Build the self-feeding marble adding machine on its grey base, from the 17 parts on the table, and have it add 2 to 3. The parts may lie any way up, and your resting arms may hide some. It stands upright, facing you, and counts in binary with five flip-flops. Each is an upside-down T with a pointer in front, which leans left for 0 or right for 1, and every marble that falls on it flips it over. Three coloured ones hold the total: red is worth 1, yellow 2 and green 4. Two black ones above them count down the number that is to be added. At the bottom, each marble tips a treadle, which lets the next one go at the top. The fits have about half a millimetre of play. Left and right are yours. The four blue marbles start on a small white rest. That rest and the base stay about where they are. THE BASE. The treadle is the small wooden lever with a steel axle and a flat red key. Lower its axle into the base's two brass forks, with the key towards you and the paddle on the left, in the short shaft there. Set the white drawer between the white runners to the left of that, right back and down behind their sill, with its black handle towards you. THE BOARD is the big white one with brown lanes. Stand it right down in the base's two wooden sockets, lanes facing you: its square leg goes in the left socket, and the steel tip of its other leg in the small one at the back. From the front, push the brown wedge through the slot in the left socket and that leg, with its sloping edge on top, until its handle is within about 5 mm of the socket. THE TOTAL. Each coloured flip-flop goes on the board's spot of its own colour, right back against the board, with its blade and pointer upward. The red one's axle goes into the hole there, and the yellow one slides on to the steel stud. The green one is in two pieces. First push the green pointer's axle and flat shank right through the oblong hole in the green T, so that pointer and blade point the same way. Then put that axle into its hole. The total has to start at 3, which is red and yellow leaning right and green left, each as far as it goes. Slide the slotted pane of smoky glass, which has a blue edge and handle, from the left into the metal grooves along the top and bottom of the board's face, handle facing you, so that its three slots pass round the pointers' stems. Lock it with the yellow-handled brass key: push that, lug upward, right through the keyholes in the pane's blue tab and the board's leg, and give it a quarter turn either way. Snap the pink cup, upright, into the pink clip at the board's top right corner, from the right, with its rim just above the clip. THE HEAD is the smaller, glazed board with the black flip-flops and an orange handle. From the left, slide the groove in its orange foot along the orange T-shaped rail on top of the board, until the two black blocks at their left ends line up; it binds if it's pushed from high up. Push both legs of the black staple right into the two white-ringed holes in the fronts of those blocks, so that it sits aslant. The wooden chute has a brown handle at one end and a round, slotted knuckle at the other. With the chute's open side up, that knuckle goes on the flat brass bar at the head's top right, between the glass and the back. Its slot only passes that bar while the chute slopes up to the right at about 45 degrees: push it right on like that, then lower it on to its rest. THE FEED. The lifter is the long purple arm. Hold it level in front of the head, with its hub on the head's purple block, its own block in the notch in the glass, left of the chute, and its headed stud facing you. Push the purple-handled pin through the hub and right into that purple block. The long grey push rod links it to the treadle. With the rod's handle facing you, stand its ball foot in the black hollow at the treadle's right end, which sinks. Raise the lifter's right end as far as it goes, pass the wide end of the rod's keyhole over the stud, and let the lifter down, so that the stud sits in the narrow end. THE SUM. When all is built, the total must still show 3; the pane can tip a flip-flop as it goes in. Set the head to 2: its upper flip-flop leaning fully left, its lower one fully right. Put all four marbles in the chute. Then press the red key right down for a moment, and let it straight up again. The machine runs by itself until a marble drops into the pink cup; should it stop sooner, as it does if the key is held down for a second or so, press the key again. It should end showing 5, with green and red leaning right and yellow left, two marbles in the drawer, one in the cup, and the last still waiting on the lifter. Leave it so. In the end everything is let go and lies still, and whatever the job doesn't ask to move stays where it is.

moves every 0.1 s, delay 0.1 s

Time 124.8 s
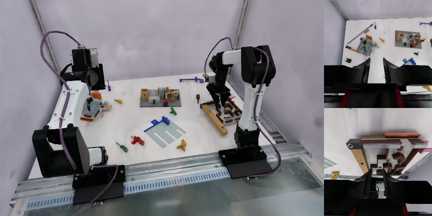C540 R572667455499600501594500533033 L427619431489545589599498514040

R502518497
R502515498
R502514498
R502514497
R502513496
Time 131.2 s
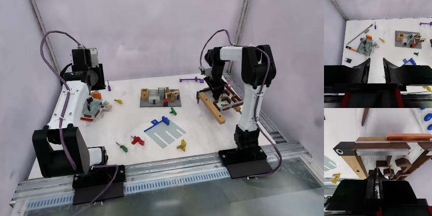C540 R566657463503598518592490539004 L427619431489545589599498514040

R484426531531497493497
R483422530533498493497
R483418525534499495497
R482416523534499496497
R482415520535500498497
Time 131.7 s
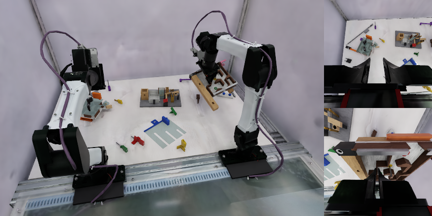C540 R556637472504589545589476540004 L427619431489545589599498514040

R482414520535502499497
R477423523535503500497
R472430529535504502497
R468441533534504504497
R466448537533505506497
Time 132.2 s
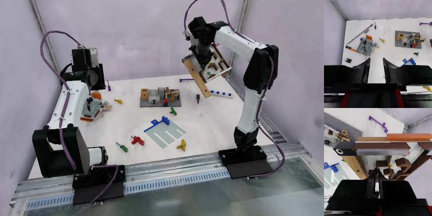C540 R544617476502572569587465535004 L427619431489545589599498514040

R467454539532506507497
R464465541530506507497
R461473541529506508497
R458477540528506509497
R456480537528507511497
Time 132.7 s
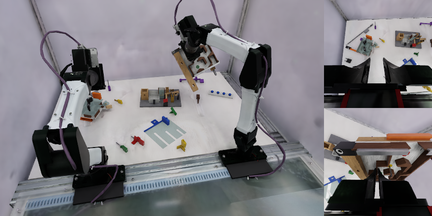C540 R532613483499559581588462529004 L427619431489545589599498514040

R455481534528507512497
R455480532528508513497
R468475526525507512497
R468473523525508514497
R467474521526508516497
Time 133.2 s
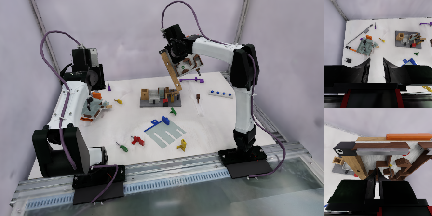C540 R514618491496545589590464523004 L427619431489545589599498514040

R461475520527509517497
R454481516527508519497
R452484511527508521497
R457482508526508522497
R465478505525509523497
